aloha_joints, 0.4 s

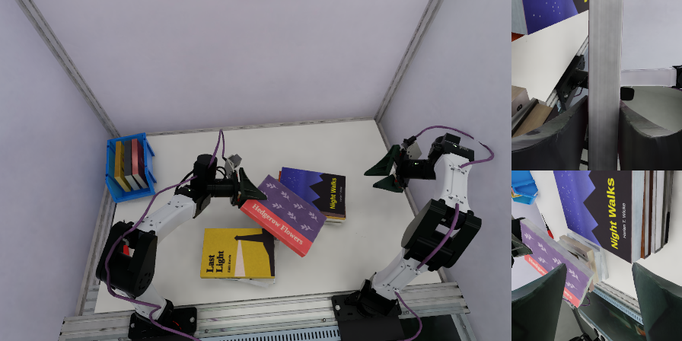R joints -34 103 91 -73 -52 -2, 334 -369 210, 48 63 -61, -25 -57 -78, 63. L joints -27 99 62 7 56 -62, 300 -15 201, 7 -96 -28, -1 -28 96, 22. Camera -101 14 976, 54 -2 -84, -7 -100 -2
[-0.463, 1.736, 1.085, 0.122, 0.975, -1.081, 0.25, -0.592, 1.805, 1.597, -1.278, -0.913, -0.040, 0.72]

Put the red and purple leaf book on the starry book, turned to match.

[-0.610, 1.884, 1.123, 0.562, 0.530, -1.340, 0.00, -0.592, 1.805, 1.597, -1.278, -0.913, -0.040, 0.71]
